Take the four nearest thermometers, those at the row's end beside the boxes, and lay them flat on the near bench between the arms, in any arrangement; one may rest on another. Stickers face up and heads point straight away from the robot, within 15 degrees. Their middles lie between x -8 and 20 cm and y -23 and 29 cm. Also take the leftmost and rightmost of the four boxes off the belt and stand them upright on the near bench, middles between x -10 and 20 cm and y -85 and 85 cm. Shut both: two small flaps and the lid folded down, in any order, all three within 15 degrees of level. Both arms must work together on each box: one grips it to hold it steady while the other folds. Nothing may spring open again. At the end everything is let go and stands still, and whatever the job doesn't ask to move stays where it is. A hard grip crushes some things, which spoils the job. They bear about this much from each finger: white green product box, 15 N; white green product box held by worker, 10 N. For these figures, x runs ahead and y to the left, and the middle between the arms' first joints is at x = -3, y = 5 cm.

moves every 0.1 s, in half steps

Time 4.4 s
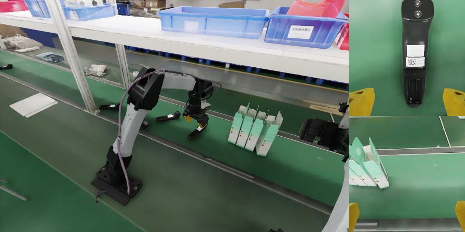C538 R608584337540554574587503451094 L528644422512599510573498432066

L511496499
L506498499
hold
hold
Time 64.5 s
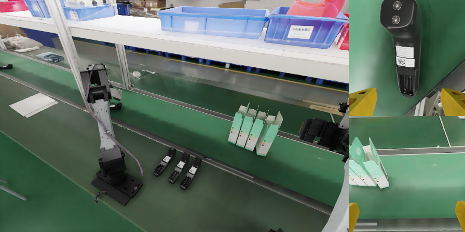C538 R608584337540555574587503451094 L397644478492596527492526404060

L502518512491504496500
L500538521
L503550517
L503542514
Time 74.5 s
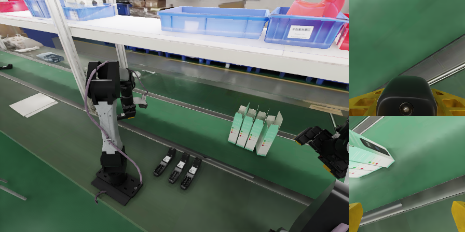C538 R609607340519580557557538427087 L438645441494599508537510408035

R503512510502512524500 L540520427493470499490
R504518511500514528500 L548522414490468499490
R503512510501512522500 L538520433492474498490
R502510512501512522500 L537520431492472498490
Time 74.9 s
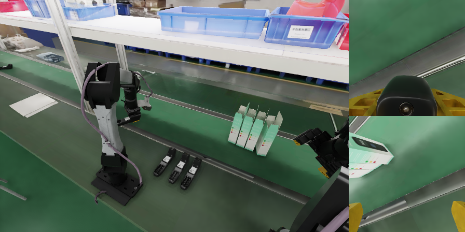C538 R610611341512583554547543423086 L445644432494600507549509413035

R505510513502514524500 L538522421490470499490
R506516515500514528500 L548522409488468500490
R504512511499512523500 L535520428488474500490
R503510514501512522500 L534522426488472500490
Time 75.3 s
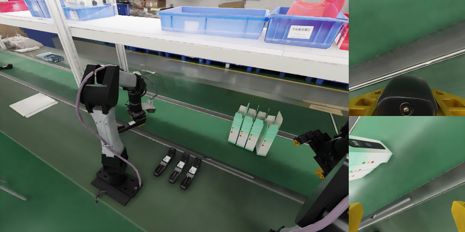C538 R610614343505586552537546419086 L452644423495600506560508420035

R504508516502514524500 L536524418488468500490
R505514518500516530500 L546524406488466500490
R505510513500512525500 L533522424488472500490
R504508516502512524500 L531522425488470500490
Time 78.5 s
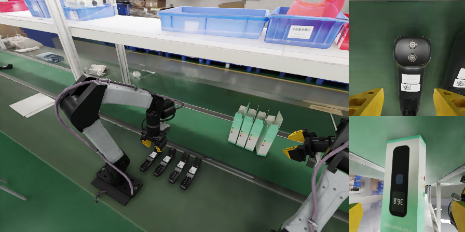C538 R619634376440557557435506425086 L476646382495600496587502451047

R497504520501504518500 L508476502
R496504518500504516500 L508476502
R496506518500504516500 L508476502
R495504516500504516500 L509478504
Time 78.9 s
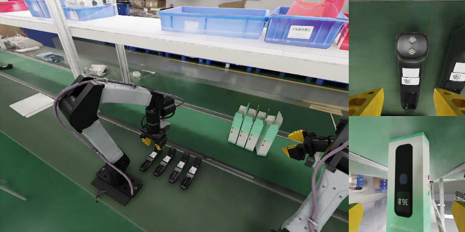C538 R620634378439554558433502426086 L476643382495600496587502451047

R494502515501504513500 L508484502
R494502510500502512500 L508490502
R494502510500500509500 L505494502
R494504510502500508500 L505494502
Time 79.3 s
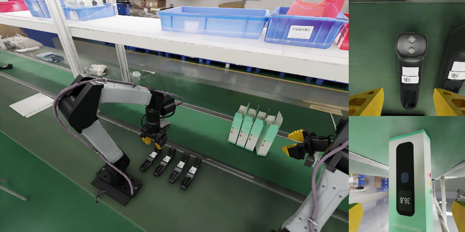C538 R620634379438552558432500427086 L477642382496600496587502451047

R493504508501500506500 L505494502
R494504506501500506500 L505494502
R497502504 L505494502
L504496500
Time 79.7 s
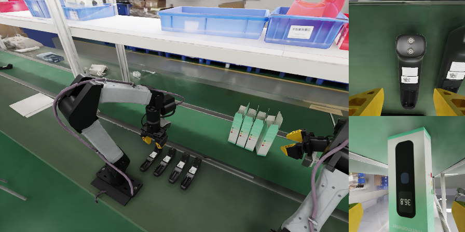C538 R619635379437550559432499427086 L477642383496600497587502451047

hold
hold
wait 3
R496512509493490492500
R490526519489480485500
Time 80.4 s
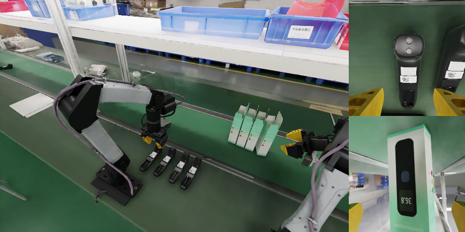C538 R619634381435551557433498426086 L477641382496600497587501450047

R486544528485470474500
R482558529482464469500
R483560523480462465500
R487560518481460462500
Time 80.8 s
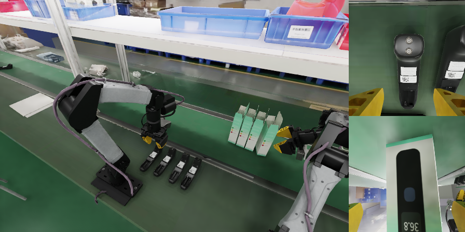C538 R614640387433561541446497416086 L477641382496600497587501450047

R480550513487462468500
R470544512494464476500
R464534509496468484495
R464526506498472488495
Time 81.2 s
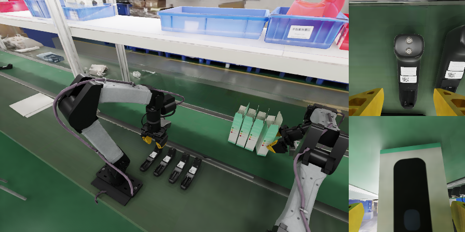C538 R607645391432568528460498408083 L477641382496600497587501450047

R473520501500478491500
R489516497500484491495
R502514495499490494495
R507514492497492495495
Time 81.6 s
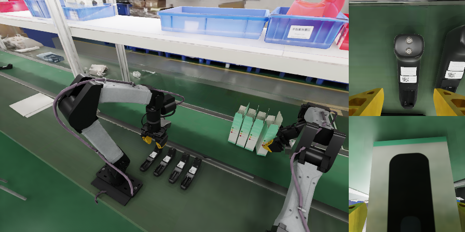C538 R604645392432569525466499406077 L477641382496600497587501450047

R507514492497494495495
R507512492497494495495
R507512492497494495495
R508512493497494495495
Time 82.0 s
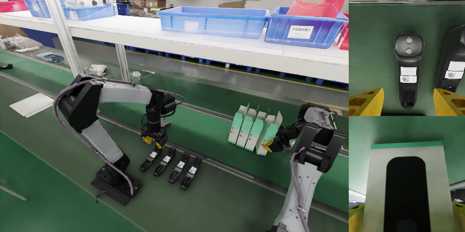C538 R605646391432570524467500406070 L477641382496600497587501450047

R506510494496496497495
R504506495497498499495
R503500498497498499495
hold
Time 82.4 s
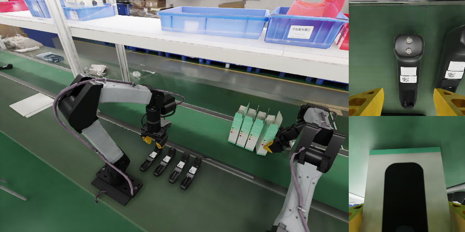C538 R605647391433571522468499405066 L477641382496600497587501450047

hold
R502500499498500501508
hold
R504490500498504501500
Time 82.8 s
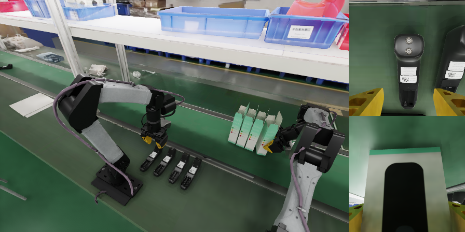C538 R605647391433571522468499405066 L477641382496600497587501450047

R506482499498508501500
R514468497498520501500
R522456494498530501500
R519456494498528501500
R515456494498520501500
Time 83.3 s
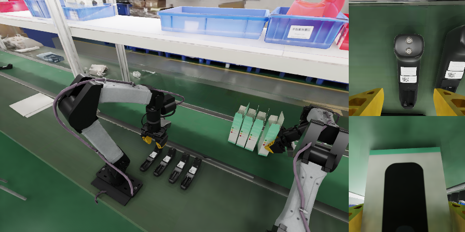C538 R606647390435571526461498408066 L477641382496600497587501450047

R507458501501512502500
R502460503504508500500
R503462505506506499500
R503462505506506499500
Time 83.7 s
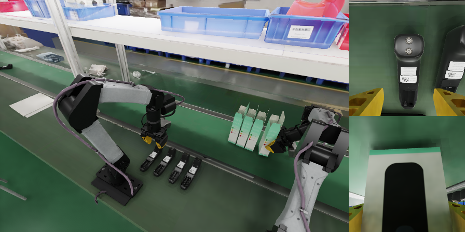C538 R607646389435571527458496409066 L477641382496600497587501450047

R501464506506506499500
R500474504505504502500
R499488503
hold
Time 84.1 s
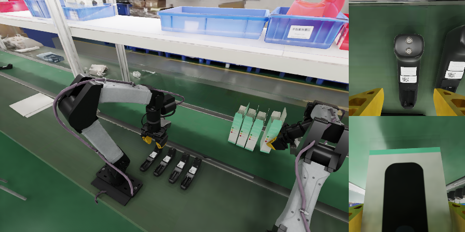C538 R608641390437572530456499410066 L477641382496600497587501450047

hold
hold
R498504501
R499504498
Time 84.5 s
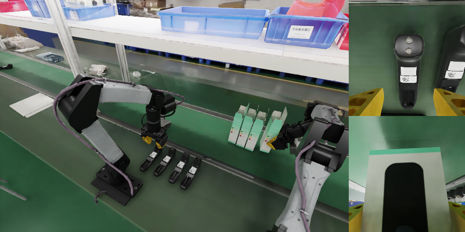C538 R607641390436571531456499410066 L477641382496600497587501450047

R500506500
R500506500
R500506500
R500506500
R500506500
R487502473 L503474496500510496500
R472498447497502499500 L505448493501520490500
R474484446 L510448497504520486500
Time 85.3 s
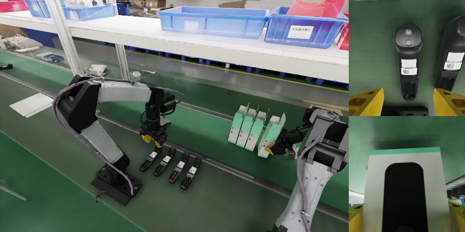C538 R604645385434570529455494411066 L477637382497600496585501447047

R472460447506502494500 L516440496506526483500
R467462445507502492500 L514436492505530484500
R456470430504502495500 L517428490506534483500
R469476453 L515448494506524485500
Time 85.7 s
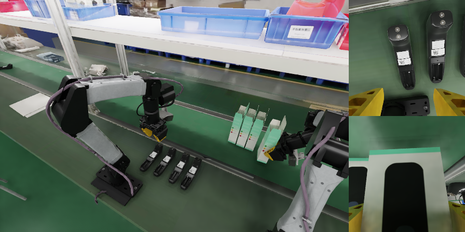C538 R599642376436570531454497411066 L479628381502600497578497438047

R466482455 L517452490506526485540
R458488450503502496500 L519452485504528486540
R444486437501504497500 L525440484505532481525
R461482460 L519456489505524484507
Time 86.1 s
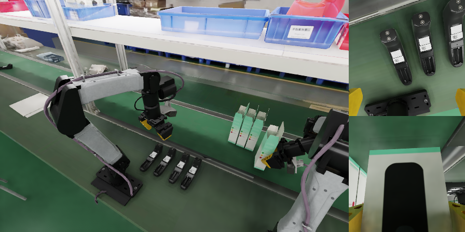C538 R591641366436570532453497412066 L482619379508600499568493427092

R460482461 L523460485505524484500
R452490456501504497500 L528462480504526486500
R439492440 L535454476505530484500
R457488460 L525466484502522487500
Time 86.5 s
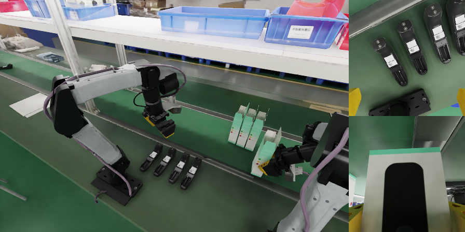C538 R584640358438571534450498413066 L487613376515599499557491418093

R453488462 L529472479502524487500
R448494456501502497500 L536474475502526487500
R436494442500504500500 L547470469503530485500
R455492461 L535480480500522488500
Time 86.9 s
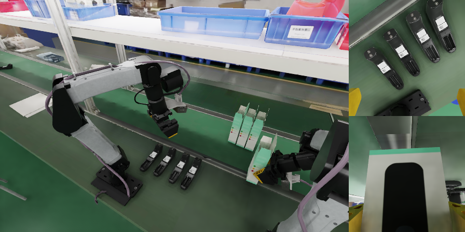C538 R577640350439571535449498414066 L491609373519598499546490412093

R455494461 L541486479500522488500
R448498456500502500500 L553488475502524487500
R436496442 L565484468503530485500
R456494463 L545488477502520487500
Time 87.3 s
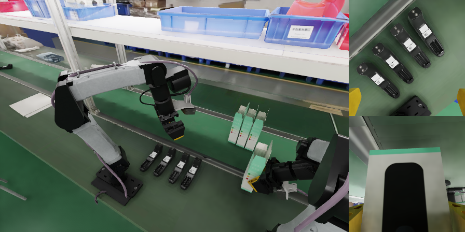C538 R569639341439571536448499415066 L499607368524597497532489406093

R460508465502504499500 L551490476502522487500
R455522461 L563490469503526485500
R451524454 L568490466503530485500
R468524472 L569490464503530485500
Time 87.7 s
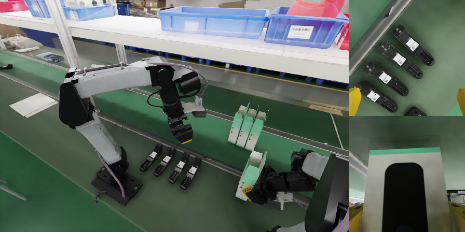C538 R563642335441571538447500416066 L509606363530595495518489402093

R485526490 L574488461502532483500
R491526496 L569488464502530483500
R491516496 L569490464503532485500
R490510494 L573488462503534485500
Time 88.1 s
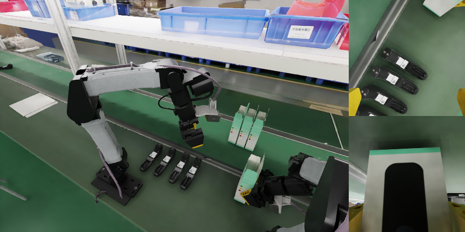C538 R562645334441571539446501416066 L521605357536593491501490401093

R492506498 L571488463503534485500
R492506498 L570488461503534485500
R492506498 L573488459502536483500
R492506498 L570488461502534483500
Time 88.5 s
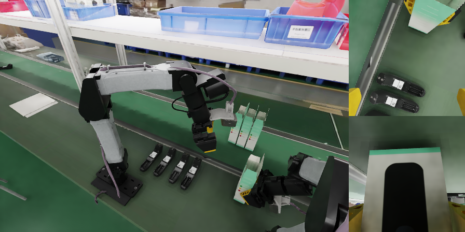C538 R562645334441571538446500416066 L533604351541590486484492402093

R494506497 L570490461502534483500
R496504497 L569488459503534485500
L567488460503534485500
L546492472502524487500
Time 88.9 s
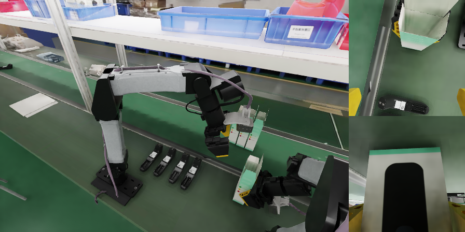C538 R561646334440571537446499416066 L543603346544588481468495405093

L537492477500522488500
L537490479500520488500
L538490479500520488500
L534494479500516491500
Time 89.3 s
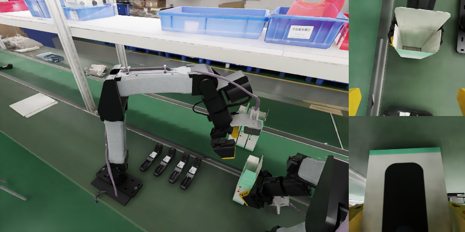C538 R561646334440571537447499416066 L548602343545586478460498408093

L529494482501514493500
L525494484501512493500
L524494486501512493500
L523494487499512494500
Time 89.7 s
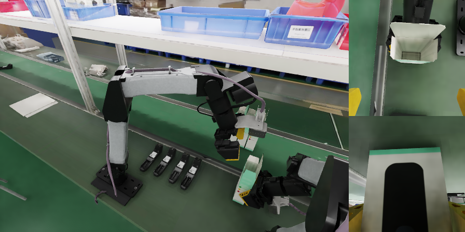C538 R561646334440571537447499416066 L551602341546586477456499410093

L524494486498512492500
L518496488499510494500
L512496489499508494500
L511496491498506497500
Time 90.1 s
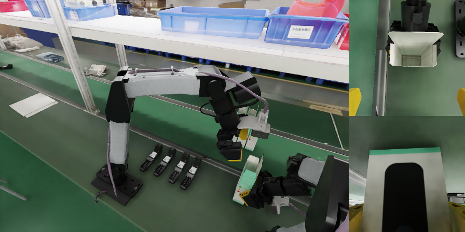C538 R561646334440571537447499416066 L553602340546585475453500412093

L509496492498504497500
L508496493
L506498494
L504500495
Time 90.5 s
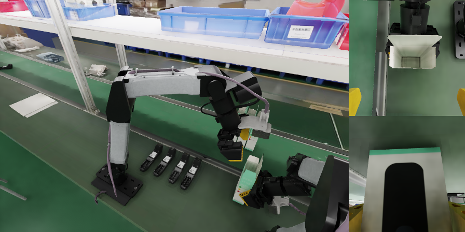C538 R561646334440571537447499416066 L554602340547585474452500412093

L505498497
hold
hold
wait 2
L521516484
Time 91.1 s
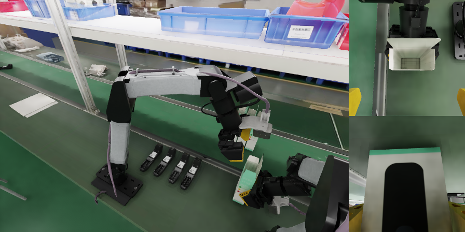C538 R561646334440571537447499416066 L555601339547584474451500413093

L540532469500502500500
L534534470
L524552482
L523560492501494502500
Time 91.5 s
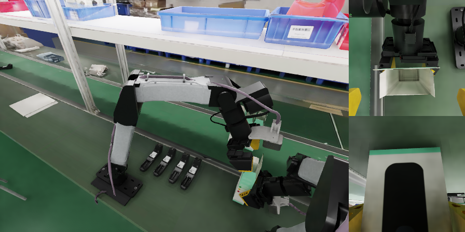C538 R561646334440571537447499416066 L562606334549582471448502415093

L512556498502492503500
L492562502501492513495
L486548508502492512495
L487534510501492511495
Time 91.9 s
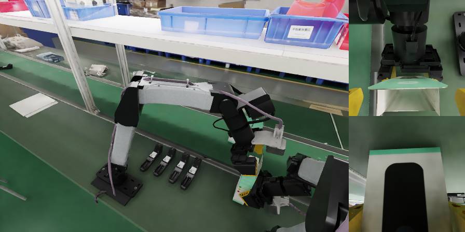C538 R561646334440571537447499416066 L564609332550581471448502415088

L485532511501492511495
L485530511503494510495
L485530511503494510495
L490522510502494508495
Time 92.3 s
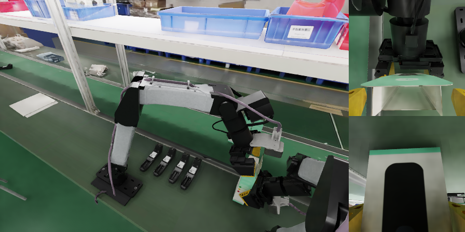C538 R561646334440571537447499416066 L563612333548583472449501414081

L493510508503496505495
L496504505502496503495
L496504505501498502495
L497502502501500502495
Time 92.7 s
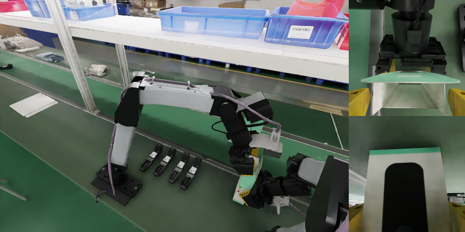C538 R561646334440571537447499416066 L562613334547584474450501413074

L498500501500500500495
L500498500500500500495
L500498500500500500495
L500496500499500498495
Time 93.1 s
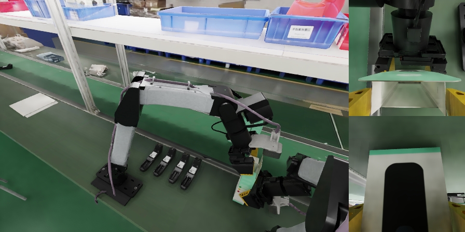C538 R561646334440571537447499416066 L562614334547584474450501413067

L500496500500500500495
L500496500500500500495
L500496500499500498495
L502496499499500498495
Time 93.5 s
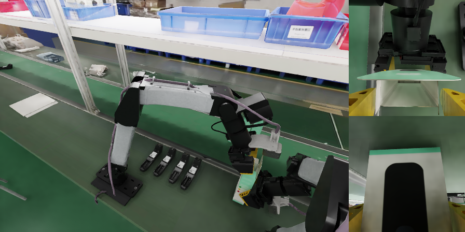C538 R561646334440571537446499416066 L562614334547584474450500413059

L502496499499500498495
L502496499499500498495
L502496499499500498495
L502496499499500498495
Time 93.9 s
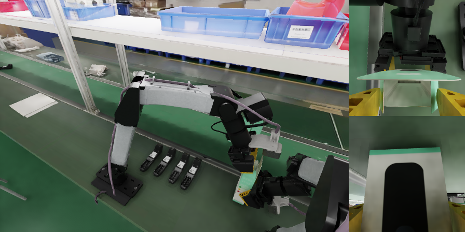C538 R561646334440571537446499416066 L562614334547584474451500413053

L502496499499500498495
L502496499499502498495
L500496500499502498495
L500496500499502498495
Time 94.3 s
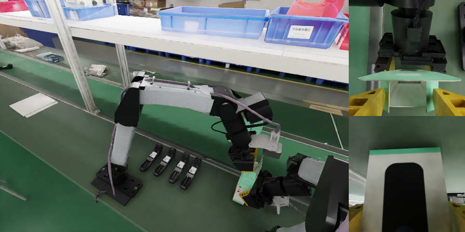C538 R561646334440571537446499416066 L562614334547584474451500413044

L499498498500502500495
L499498498500502500495
L499498498500502500495
L500498500500500500495
